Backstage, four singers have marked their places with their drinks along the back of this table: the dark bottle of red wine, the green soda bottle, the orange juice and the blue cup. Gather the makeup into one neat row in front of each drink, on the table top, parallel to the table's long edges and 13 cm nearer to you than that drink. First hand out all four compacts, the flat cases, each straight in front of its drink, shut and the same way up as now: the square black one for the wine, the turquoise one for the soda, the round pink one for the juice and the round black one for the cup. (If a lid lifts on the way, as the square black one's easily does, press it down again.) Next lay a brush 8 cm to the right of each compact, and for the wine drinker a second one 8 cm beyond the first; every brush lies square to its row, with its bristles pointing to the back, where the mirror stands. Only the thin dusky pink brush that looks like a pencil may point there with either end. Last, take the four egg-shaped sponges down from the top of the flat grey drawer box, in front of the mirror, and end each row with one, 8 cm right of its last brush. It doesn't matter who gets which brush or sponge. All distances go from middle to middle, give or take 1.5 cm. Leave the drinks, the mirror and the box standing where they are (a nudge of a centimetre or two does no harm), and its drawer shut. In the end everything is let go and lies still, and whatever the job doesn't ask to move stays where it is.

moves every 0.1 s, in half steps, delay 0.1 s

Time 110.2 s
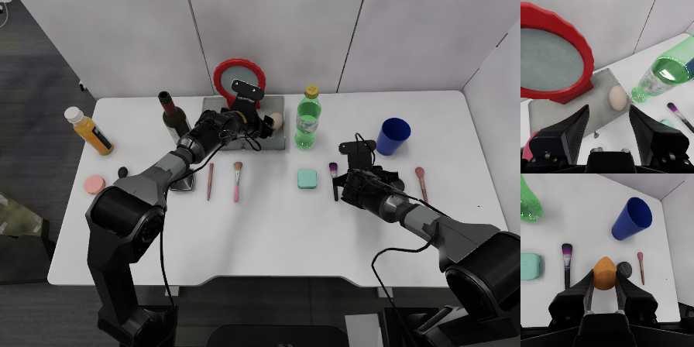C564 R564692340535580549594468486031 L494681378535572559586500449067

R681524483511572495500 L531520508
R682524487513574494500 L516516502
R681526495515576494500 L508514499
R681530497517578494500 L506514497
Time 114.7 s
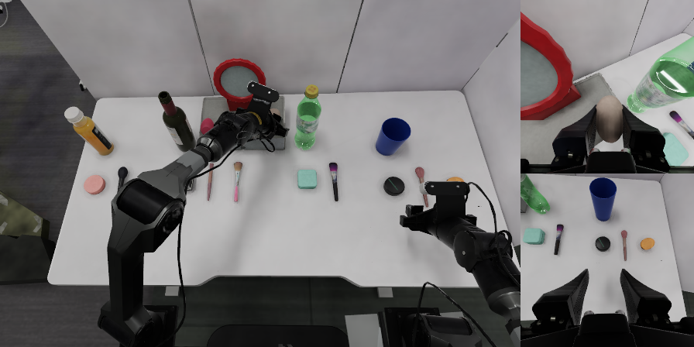C564 R584682313501581559600500498052 L501685382537571560585501447034

R496496502 L492490485496500500506
R498496502 L495498491
L495498493
L495498493
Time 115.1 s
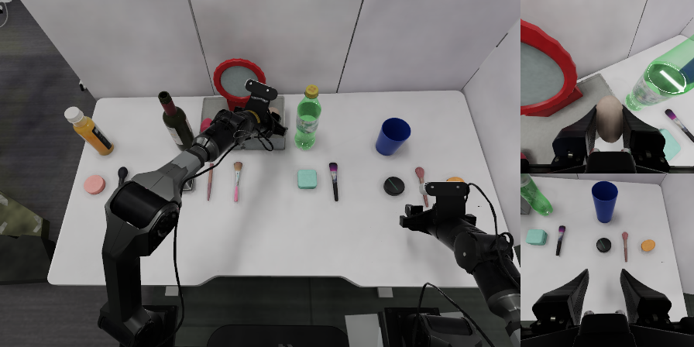C564 R584681313501580560600500499052 L501683381537571560585500447034

L495496495
L496496496
L496496498
hold
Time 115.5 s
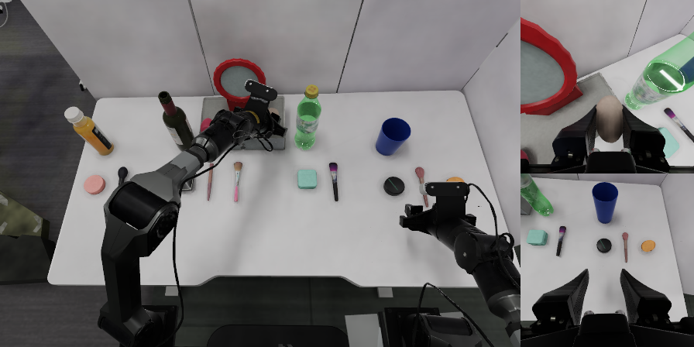C564 R584681314500579561600500499052 L500683380537572559585500447034

hold
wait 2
L500500484498502502500
L500502470
L518508429493510505500
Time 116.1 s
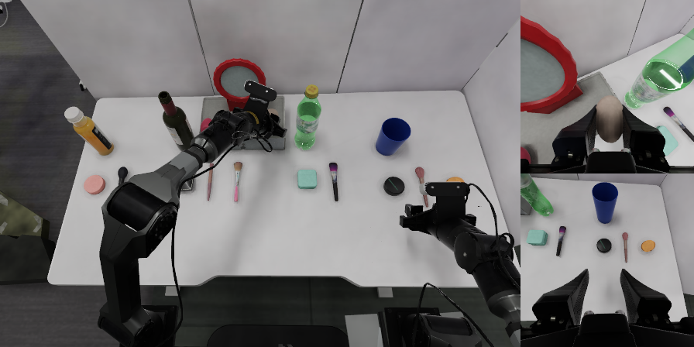C564 R584681314500579561600500499052 L500683378537572558585500447034

L542514396489516507500
L585522387489524507500
L616532392489526509500
L639540413493524507500
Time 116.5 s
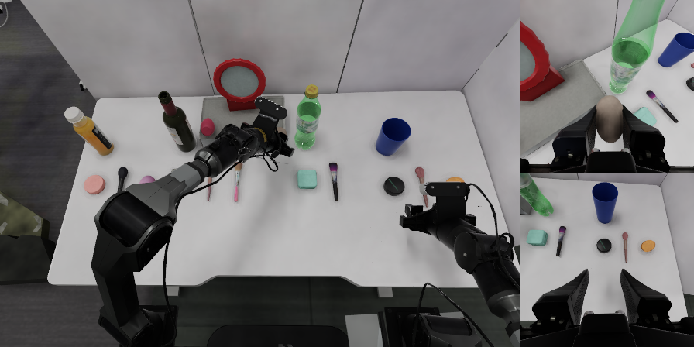C564 R584681314500579561600500499052 L507685363539577551580499440034

L651550432495520507500
L657552451500516504500
L661552461502514502500
L661550469506510497500
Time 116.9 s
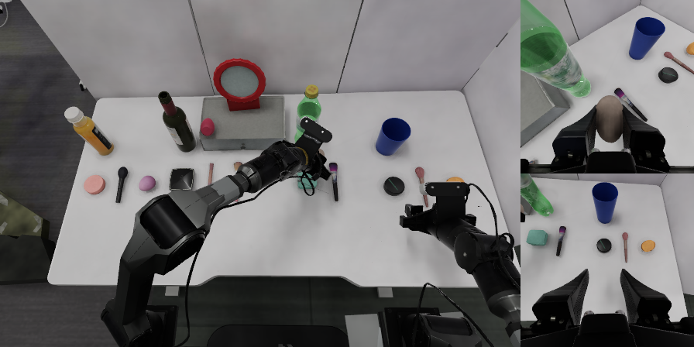C564 R584681314500579561600500499052 L532692352543579544572500430034

L662548473509508493500
L645552481511504489500
L625554487512502486500
L582562494509500491500
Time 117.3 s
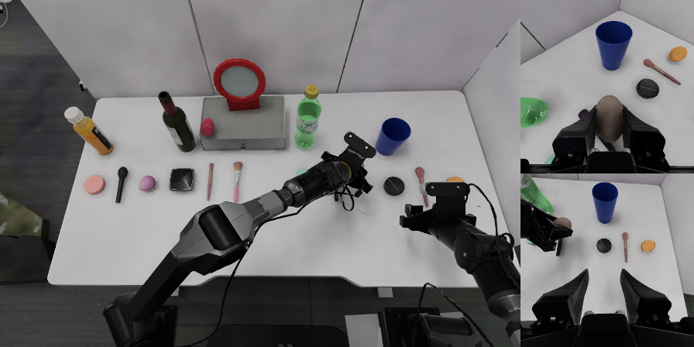C564 R584681314500579561600500499052 L558700348548575545568500427034

L546566497505498495500
L522556499
L516542500
L516520500504502496500
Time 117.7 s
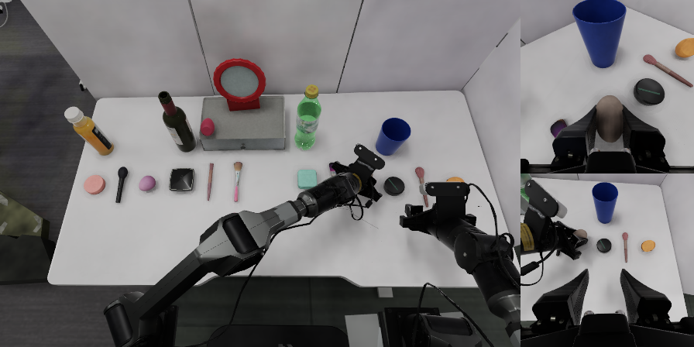C564 R584681314500579561600500499052 L564711347548574547570501428034

L516504498503502494500
L516496498504502496500
L514496498504502496500
L512498499
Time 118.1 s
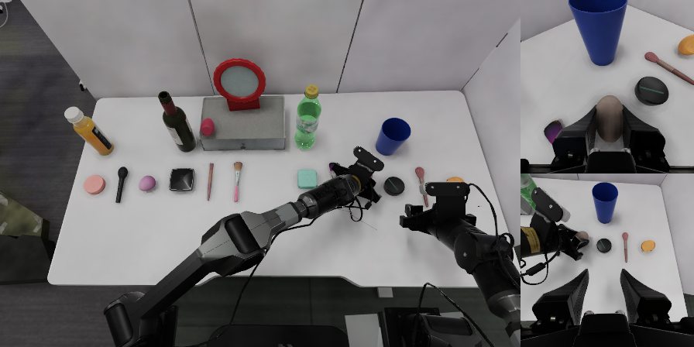C564 R584681314500579561600500499052 L565713348549573547570500428034

L510500499
L510500497
L508500497
L506500497
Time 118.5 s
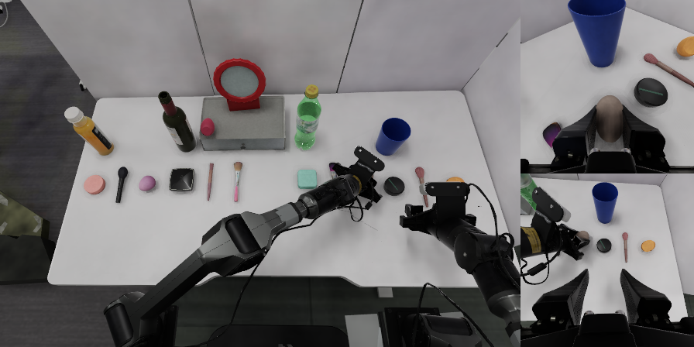C564 R584681314500579561600500499052 L565713348550572548569500428034

hold
hold
hold
hold
L500500500500500500524
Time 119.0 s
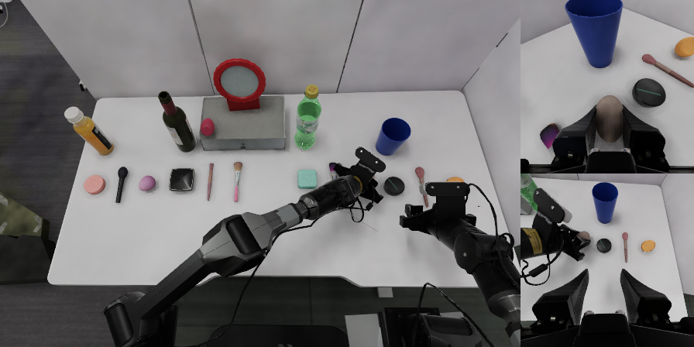C564 R584681314500579561600500499052 L566713347550572548569500428034

L500500500500500500524
L496480496500500500513
L491464493
L487442489
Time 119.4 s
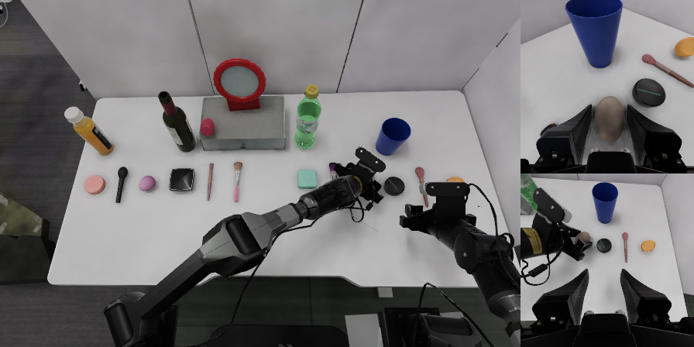C564 R584681314500579561600500499052 L566712347550572548569500428056

L482426488
L454440499497492506507
L425464509493486511507
L378480526490474517500
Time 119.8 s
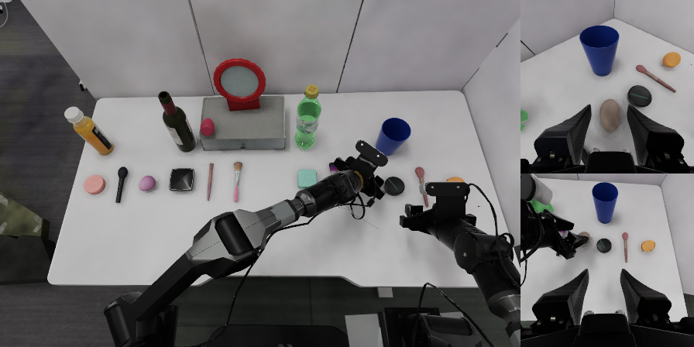C564 R584681314500579561600500499052 L563701346550571549570500428061

L344486543490464519500
L321480555492458519500
L315476556494454517500
L315474554496454515500
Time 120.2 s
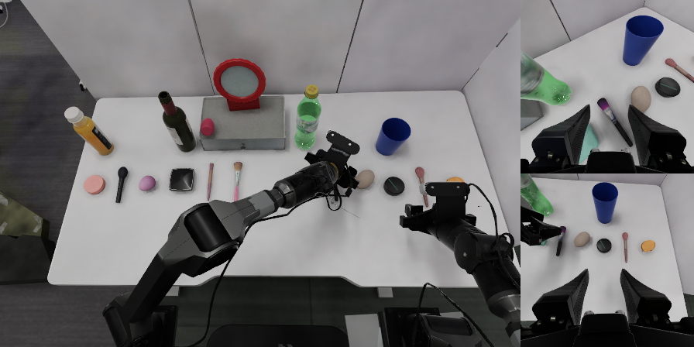C564 R584681314500579561600500499052 L541698352535577553581503441063

L317474550497452512500
L316474548499452512500
L314474548501450510500
L314474546503450510500
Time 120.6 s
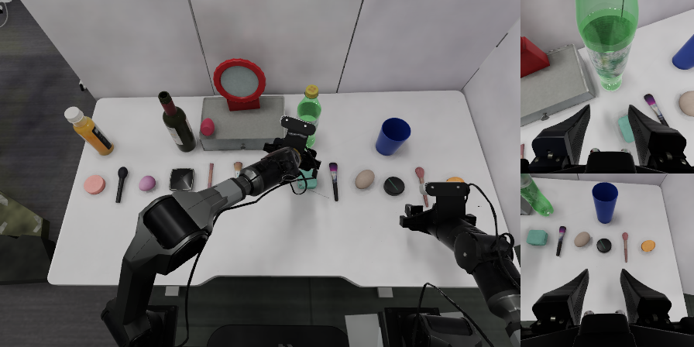C564 R584681314500579561600500499052 L513693361517579559593508464063

L314472546505448507500
L314472544507446507500
L312472542509446507500
L319474540509448507500
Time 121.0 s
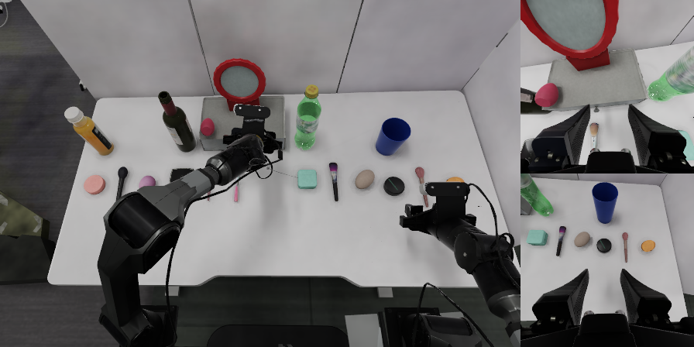C564 R584681314500579561600500499052 L488688368500577564599510487063

L327474537511448505500
L366482524509460505500
L403488512505470505500
L443494499500484504500
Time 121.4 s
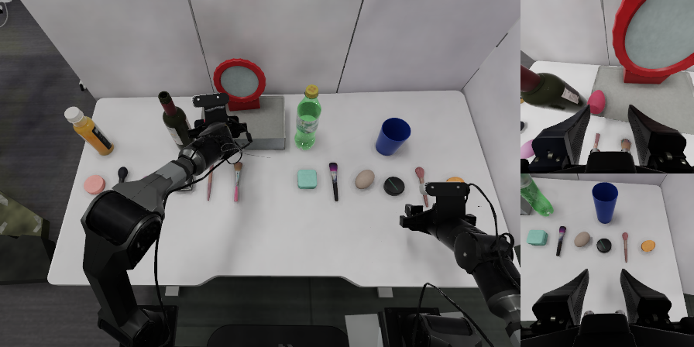C564 R584681314500579561600500499052 L463684376483572567598510514063

L465496494498490504500
L475498491498494504500
L477500491498494504500
L477500491498494504500
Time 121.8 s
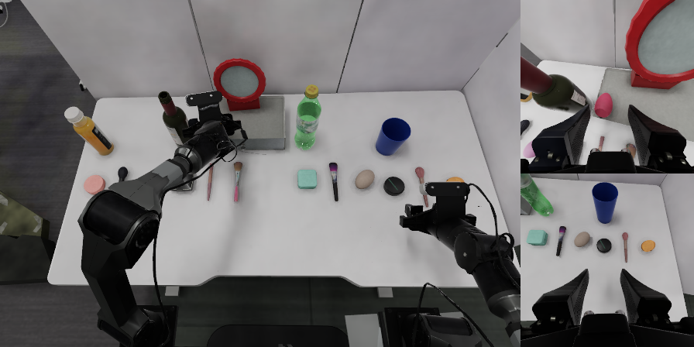C564 R584681314500579561600500499052 L459683377480571567598510519063

L479500490498494504500
L483500492
L487500495
L494500499
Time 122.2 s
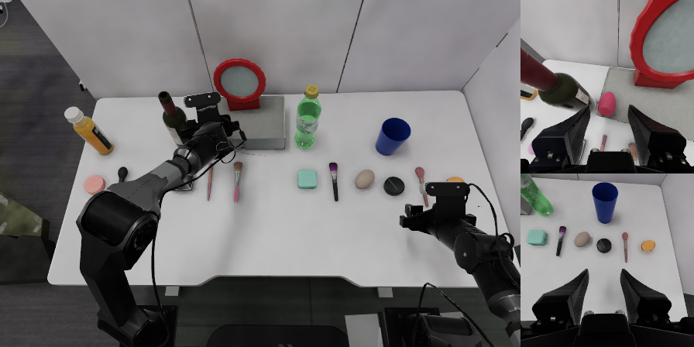C564 R584681314500579561600500499052 L457683376477571567597512520063

hold
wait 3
L496506504
L491514509
L488538522
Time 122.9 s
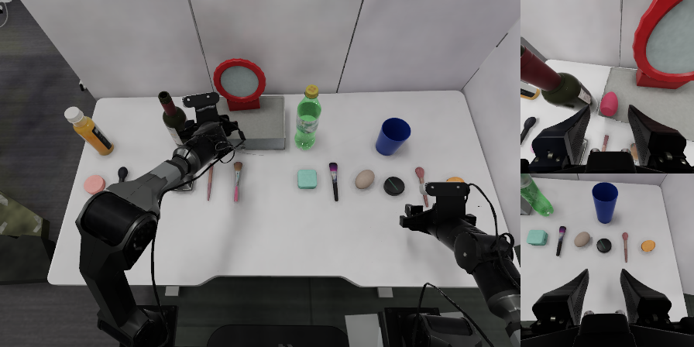C564 R584681314500579561600500499052 L456683376476571566597512522063

L490564531
L494572531
L499564528
L504538520500504498495
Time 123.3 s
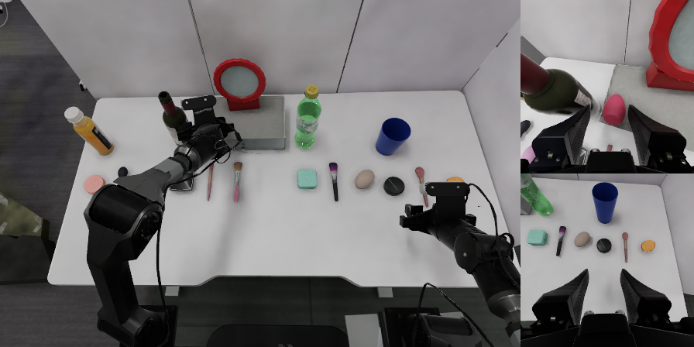C564 R584681314500579561600500499052 L452691380474571566596514523063

L508518513500504498495
L509508509502504496492
L511504509502502496492
L511506507502502498492
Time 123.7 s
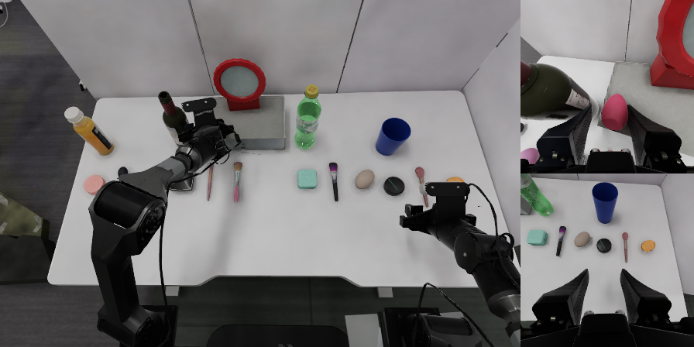C564 R584681314500579561600500499052 L452694381475571566597514522055

L509506507500502498492
L507506505500502498492
L505502505500502498492
L504502502500502498492
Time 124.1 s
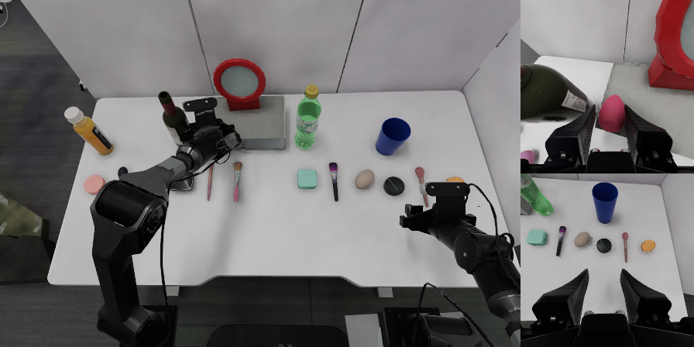C564 R584681314500579561600500499052 L452694382476571566597513522043

L502502500500500500492
L503490494500500500492
L505478487498500500492
L507450475498500500492
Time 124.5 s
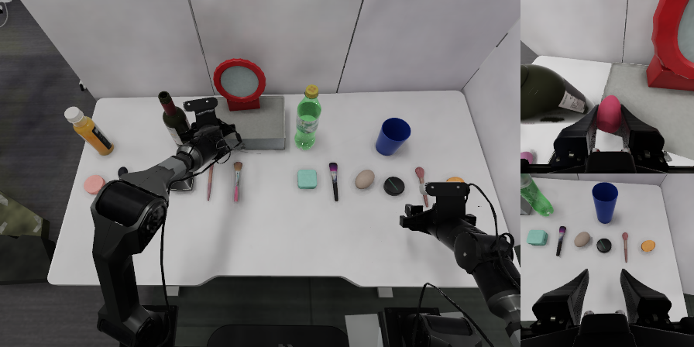C564 R584681314500579561600500499052 L453694382477571566597512521031

L512424462500500500492
L512424462502498502492
L508440465500498502492
L501470474498498502492
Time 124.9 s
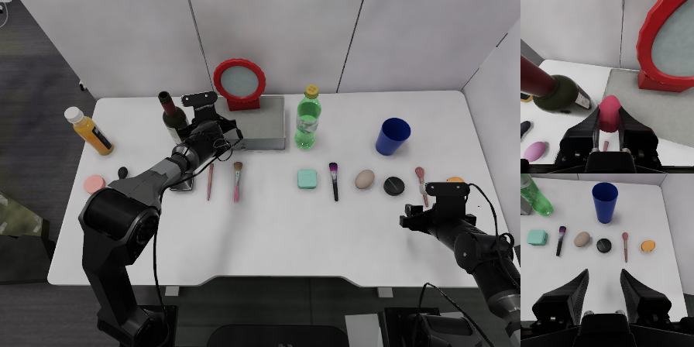C564 R584681314500579561600500499052 L455684378477571567597511521024

L498486482498500502495
L499494488498500502495
L499496488498500502506
L499496488
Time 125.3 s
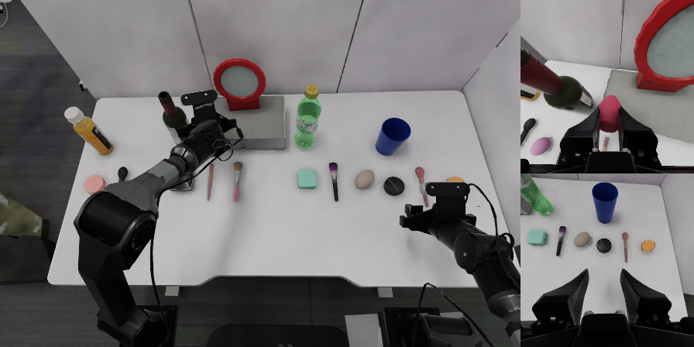C564 R584681314500579561600500499052 L455682377477571567597511521024

L499496488
L499496492
L499498494
hold
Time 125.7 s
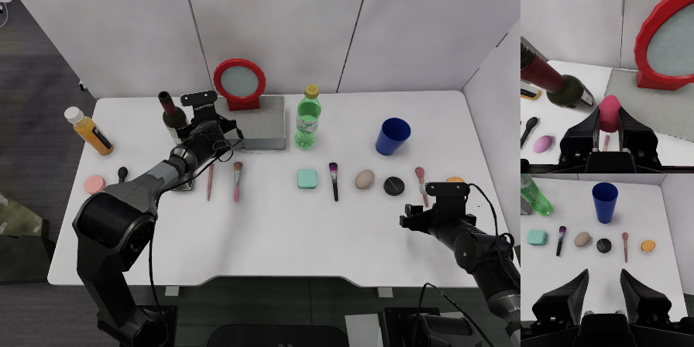C564 R584681314500579561600500499052 L455681376477571566597512521024

hold
hold
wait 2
L509506493
L518510486498500498500
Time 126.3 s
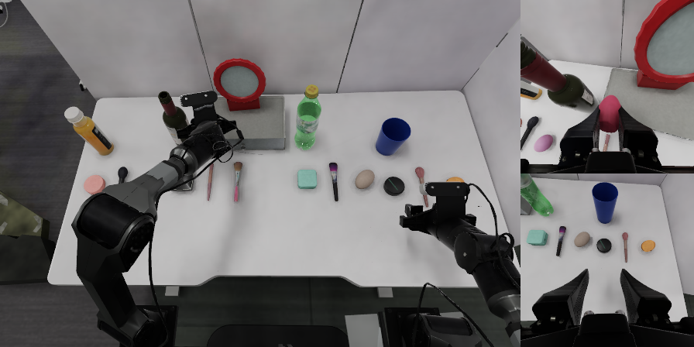C564 R584681314500579561600500499052 L455682375477571566597512521024

L550528464496498498500
L576540445494496499500
L600556426494496499500
L607570419
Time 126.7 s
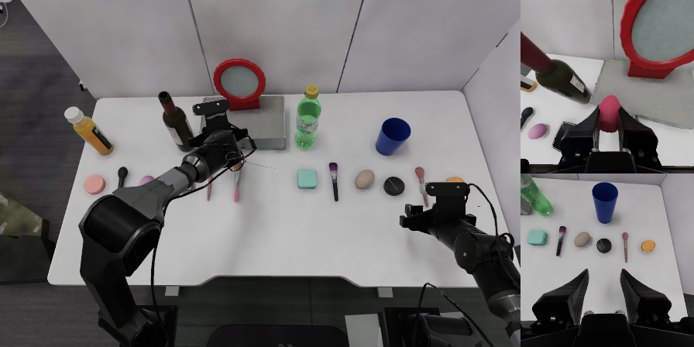C564 R584681314500579561600500499052 L465685369477573565597511521024

L609574417
L609574417502496504500
L594574426504496504500
L581572438506496503500
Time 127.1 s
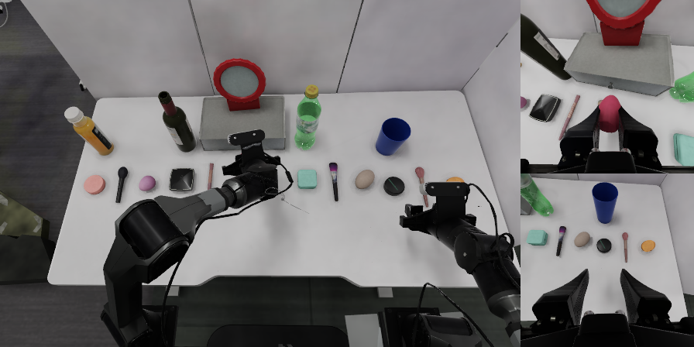C564 R584681314500579561600500499052 L484696354477574563597512521024

L552568466506498501500
L529566487506498501500
L510554503
L505544507
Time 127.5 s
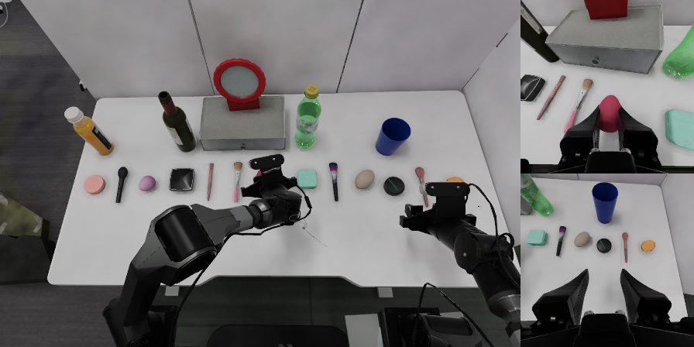C564 R584681314500579561600500499052 L492707346475572565597513523024

L507528505
L507518505
L506512503
L506510503
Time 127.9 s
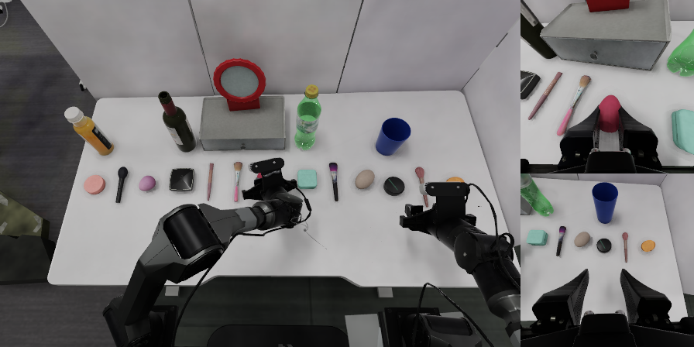C564 R584681314500579561600500499052 L492710347474571565596513524024

L504510504
L504510504
L504508504
L504504504
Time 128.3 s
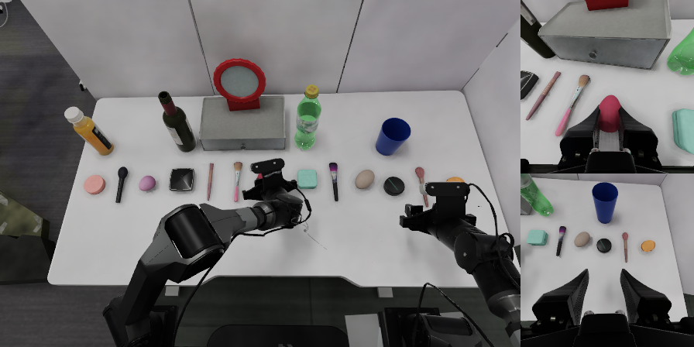C564 R584681314500579561600500499052 L492711347475571565596513523024

hold
hold
hold
hold
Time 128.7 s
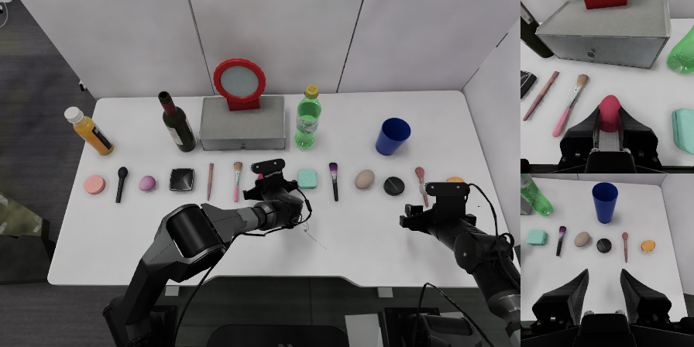C564 R584681314500579561600500499052 L493712347475571565597513523024

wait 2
L498500500500500500530
L498500500500500500530
L500484496500500500518
L501466492
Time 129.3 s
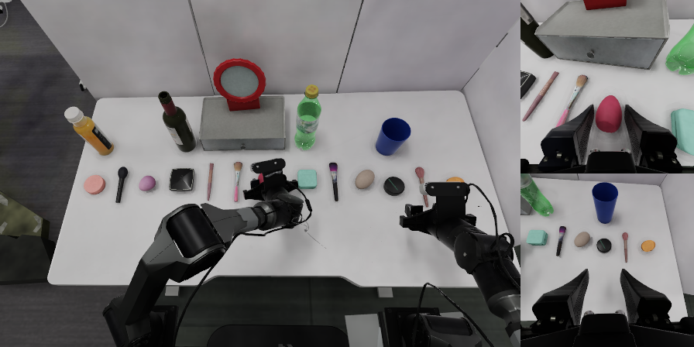C564 R584681314500579561600500499052 L493712347475571565597513523051

L492432481496502498500
L482402470494506499500
L448394454488514499500
L419404441482522500500
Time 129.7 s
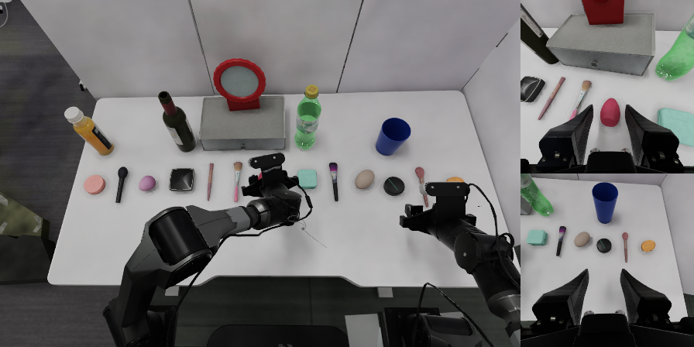C564 R584681314500579561600500499052 L493700345479573565598510520053

L397418426481528496500
L388428419481534492500
L386446405487538489500
L391458396491542489500
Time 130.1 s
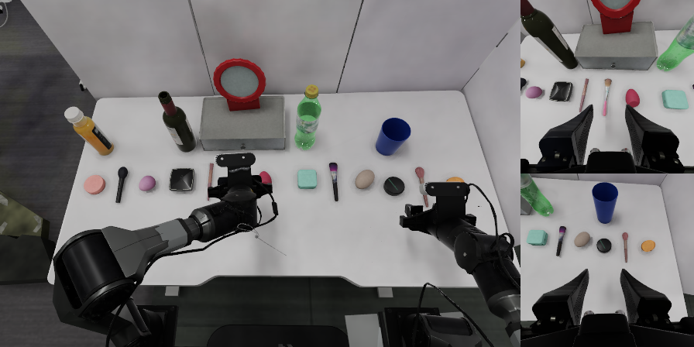C564 R584681314500579561600500499052 L476685333491579561600509503053

L401480393497542488500
L411494392501540488500
L438506417503530492500
L461510442503522494500
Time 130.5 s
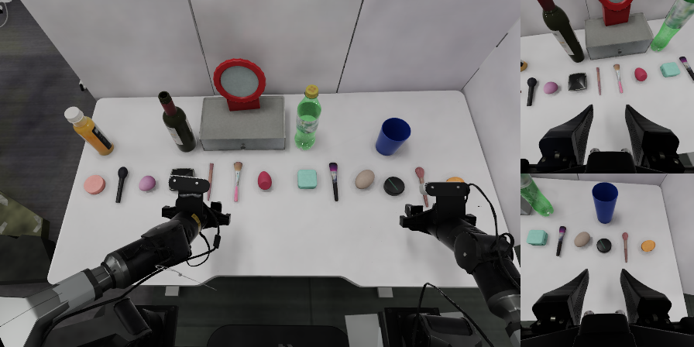C564 R584681314500579561600500499052 L459680316509580560598503481053

L484508470502512496500
L494504485502506496500
L499502492
L499502494
